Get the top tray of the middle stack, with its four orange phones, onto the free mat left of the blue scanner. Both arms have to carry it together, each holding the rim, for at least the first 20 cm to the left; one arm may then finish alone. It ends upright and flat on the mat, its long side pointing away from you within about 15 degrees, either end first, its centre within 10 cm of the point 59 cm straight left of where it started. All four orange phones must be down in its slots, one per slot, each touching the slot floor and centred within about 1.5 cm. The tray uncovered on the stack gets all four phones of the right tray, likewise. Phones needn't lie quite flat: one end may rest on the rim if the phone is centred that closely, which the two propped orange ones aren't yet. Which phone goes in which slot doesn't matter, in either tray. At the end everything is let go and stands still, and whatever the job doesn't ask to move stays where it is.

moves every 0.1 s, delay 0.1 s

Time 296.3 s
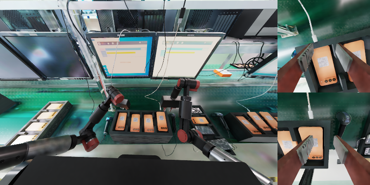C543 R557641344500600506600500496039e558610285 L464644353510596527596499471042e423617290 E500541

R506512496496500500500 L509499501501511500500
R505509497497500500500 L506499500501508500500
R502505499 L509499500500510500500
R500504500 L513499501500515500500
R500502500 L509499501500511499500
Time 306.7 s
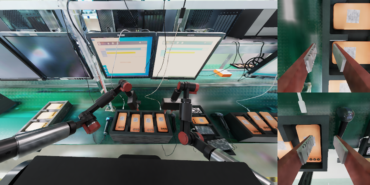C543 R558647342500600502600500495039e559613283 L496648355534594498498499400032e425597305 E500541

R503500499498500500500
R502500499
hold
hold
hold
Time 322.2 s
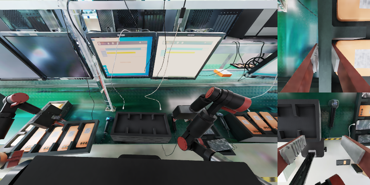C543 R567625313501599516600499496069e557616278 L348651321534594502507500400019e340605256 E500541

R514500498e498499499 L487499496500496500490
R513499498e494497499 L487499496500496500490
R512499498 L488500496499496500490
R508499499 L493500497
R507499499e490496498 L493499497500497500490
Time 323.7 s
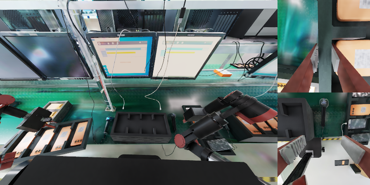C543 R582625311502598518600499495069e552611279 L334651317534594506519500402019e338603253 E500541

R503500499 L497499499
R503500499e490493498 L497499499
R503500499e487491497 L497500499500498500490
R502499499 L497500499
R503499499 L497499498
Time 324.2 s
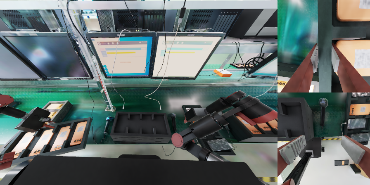C543 R584625310502598518600499495069e547608279 L332651317534594507521499402019e337603252 E500541

R503500500501500500500 L497499498
R503500500e495496499 L497499499500498500490
R503500499e495495500 L498499499
R502500499 L498499499
R502500499 L497500499499498500490
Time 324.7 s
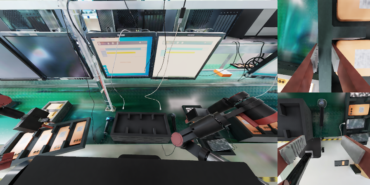C543 R585625310502598519600499495069e547607279 L330651316533594507522500403019e337603252 E500541

R503500500 L497499499
hold
hold
hold
hold
hold
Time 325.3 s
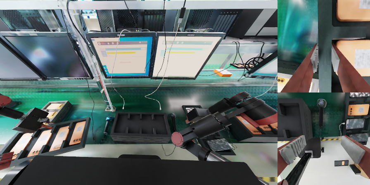C543 R586625310502598519600499495069e547607280 L330651316533594507524499403019e337602252 E500541

hold
hold
R506499499 L496500498500498500490
R512499498 L491500497500496500490
R513499498 L490500496500496500490
R514499498501500500500 L490500496500496500490
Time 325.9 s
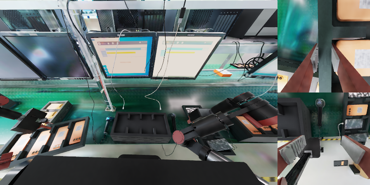C543 R589625309502598519600499496069e549607282 L327651315533594509527499404019e337602251 E500541

R514499498e501493507 L490500496500496500490
R514499498e499492507 L490500496500496500490
R513499499 L490500496500496500490
R513499499501501500500 L490500496500497500490
R508499499 L494500498
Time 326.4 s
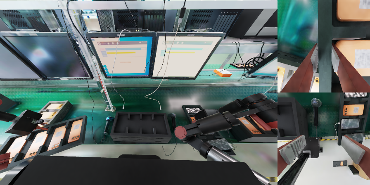C543 R597624308502598520600499496069e553605286 L322651313532594511535499406019e336602250 E500541

R508500499 L496500498500498500490
R512500498e503493507 L495500496500496500490
R514499498e503492508 L494500496500495500490
R513498498501500500500 L494500496500495500490
R513499498 L495500496500495500490
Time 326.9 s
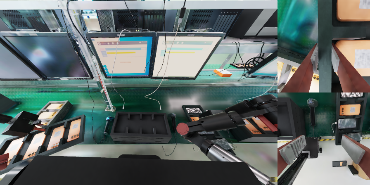C543 R603624307502598520600499496069e556603289 L319651311532594513541499409019e336602249 E500541

R514499498 L495500496500496500490
R514499499 L494500496500496500490
R514499499501500500500 L494500496500495500490
R508500499 L497501497500497500490
R508500499 L497501497500497500490
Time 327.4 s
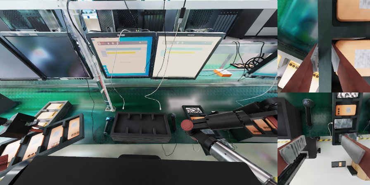C543 R610624306502598521600499496069e563602293 L316651309530594516548499412019e337603247 E500541

R512499498 L495500497500496500490
R513499498 L495500496500495500490
R513499498501501500500 L495500496500495500490
R514499498 L495500496499496500490
R514499498 L495500496500496500490
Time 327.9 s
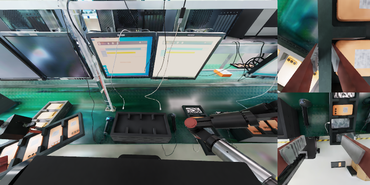C543 R616624305502597522600499495069e569602295 L313651308529594518555499416019e337604246 E500541

R514499498 L495500496500495500490
R514499498501500500500 L495500496500495500490
R513499498 L494500495500494500490
R513499499 L493500494500493500490
R514499499 L493500494500493500490
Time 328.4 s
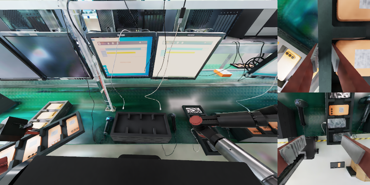C543 R624623303502597523600499495069e576601298 L310651305527594521563499422019e338605244 E500541

R514499498 L493500494500493500490
R514499498501500500500 L493500494500492500490
R509500499 L496500496500496500490
R505500499 L497501493500491500490
R504499499 L496502488500484501490
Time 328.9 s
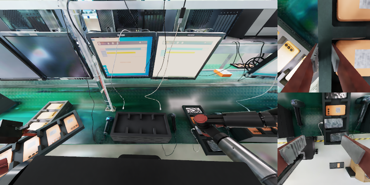C543 R630623302502597524600499495069e583600299 L307651302524594524573499431019e339607242 E500541

R503499500 L498501492499489500490
L503502493500490500490
L505502491500484500490
L504502493500490500490
L504502493500491501490
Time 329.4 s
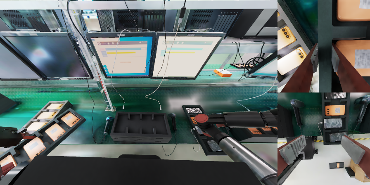C543 R631623302502597524600499495069e584600299 L307652298517594529588499452019e345614238 E500541

L506502490500484500490
L504502494500489499490
L504502494500490500490
L506502490500484501490
L504502493500489500490
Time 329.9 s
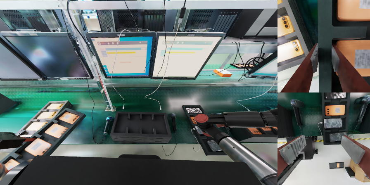C543 R631623302502597524600499495069e584600299 L309652293509594532597500474019e351620236 E500541

L504503495500491500490
L505503493500485500490
L504507500500488500490
L502510507500496500490
L502510509501497500490
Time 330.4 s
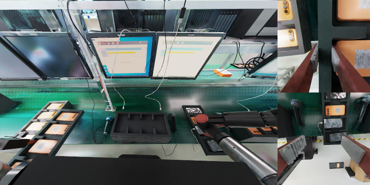C543 R631623302502597524600499495069e584600299 L312655291502595532600499495019e358625235 E500541

L502509510501496500490
L501506507
L500506507
L500508510
L500509511
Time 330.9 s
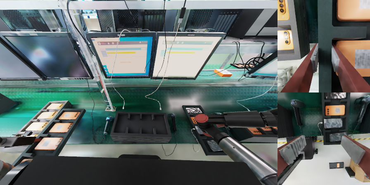C543 R631623302502597524600499495069e584600299 L312660295501594533600499498019e360627237 E500541

L500509511
L500508511
L500508511
L500508511
L501508511
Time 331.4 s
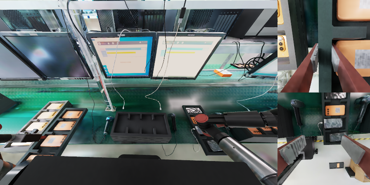C543 R631623302502597524600499495069e584600299 L313665301501594533600499498019e361627239 E500541

L500508511
L500509510
L500509511
L500508511
L500508511
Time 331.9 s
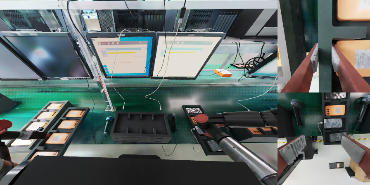C543 R631623302502597524600499495069e584600299 L313670306501594533600499498019e362628241 E500541

L500509511
L500508511
L500508511
L499509511
L499509510
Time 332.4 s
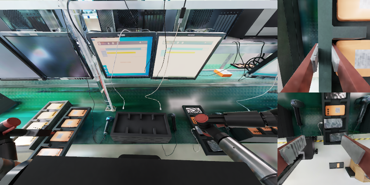C543 R631623302502597524600499495069e584600299 L313675312501595533600499499019e363628244 E500541

L500509510
L500509510
L500509510
L499510510
L499509510
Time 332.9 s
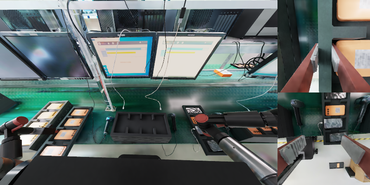C543 R631623302502597524600499495069e584600299 L313680317501595533600499499019e363628246 E500541

L500505507
L500506504
L500508504
L500508504
L499508504
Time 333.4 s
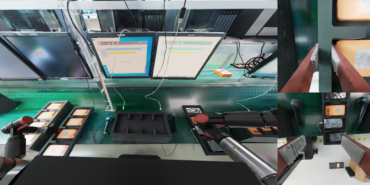C543 R631623302502597524600499495069e584600299 L313684320501595533600499499019e364628248 E500541

L499507503
L500506503
L500506503
L500503502
L500503501
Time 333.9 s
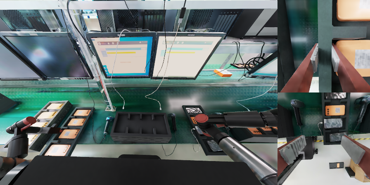C543 R631623302502597524600499495069e584600299 L313688321501595533600499499019e364628249 E500541

L500504501
L499504501
L499503501
L500503500
L500503500
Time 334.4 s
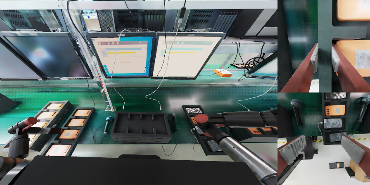C543 R631623302502597524600499495069e584600299 L313690321501595533600499499019e364628249 E500541

L500503501
L500503501
L500502501
L499502501
L499503500
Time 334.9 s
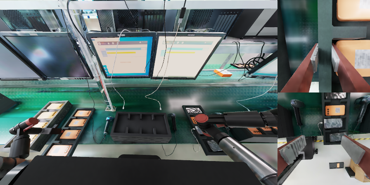C543 R631623302502597524600499495069e584600300 L313692321501594533600499499019e365628248 E500541

L500503500
L500503500
L500503500
L500502500
L500502500
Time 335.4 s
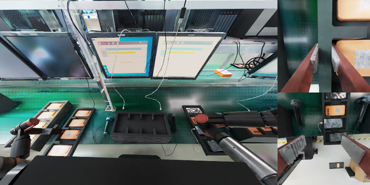C543 R631623302502597524600499495069e584600300 L313693321501594533600499498019e365628248 E500541

hold
hold
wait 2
L500500499500499500514
L501500498500499500507
L501498498500501501507
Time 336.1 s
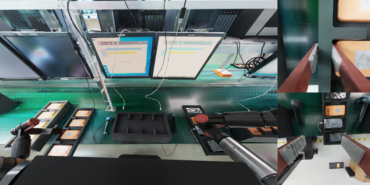C543 R631623302502597524600499495069e584600300 L313693321501594534600499500026e365628248 E500541

L500496499
L500492499
L500488499
L500487500
L500486500
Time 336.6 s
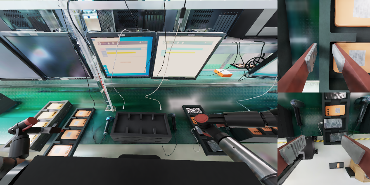C543 R631623302502597524600499495069e584600300 L313689322500594534600500500030e365628248 E500541

L500490499
L500491498
L500488497
L499487496
L499487496
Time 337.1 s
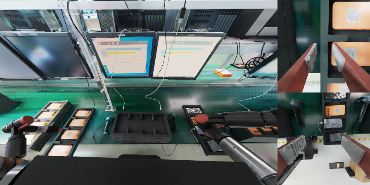C543 R631623302502597524600499495069e584600300 L313682321500594534600500500030e364628248 E500541

L500487497
L500488497
L500488495
L500488493
L500488492
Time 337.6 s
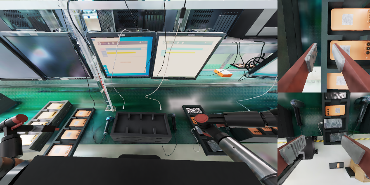C543 R631623302502597524600499495069e584600300 L313675319500594535600500500030e362627248 E500541

L500488493
L500489493
L500489493
L499488493
L499489493
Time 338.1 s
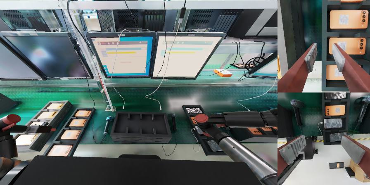C543 R631623302502597524600499495069e584600299 L313668316500594535600500500030e361627246 E500541

L500489493
L500489493
L500489493
L500494496
hold
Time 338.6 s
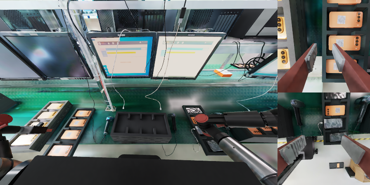C543 R631623302502597524600499495069e584600300 L313663312500594535600500500030e360626245 E500541

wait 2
B502495506
B504491511
B506487516
B508484519
B508483520
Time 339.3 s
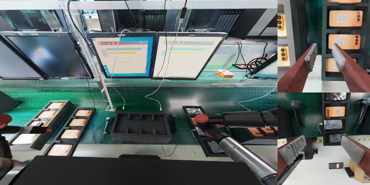C543 R631623303502597524600499496069e584600300 L313663312500594535600500500030e360626245 E500541

B508483520
B508483520
B508483520
B509483520
B509483520
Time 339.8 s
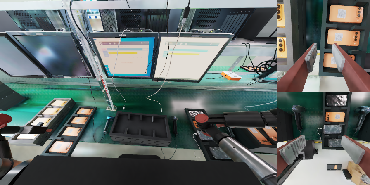C543 R633626306502597524600499496069e586603303 L316666313500594535600500501030e363629247 E500541

B509483520
B508483520
B508483520
B508483520
B508483520
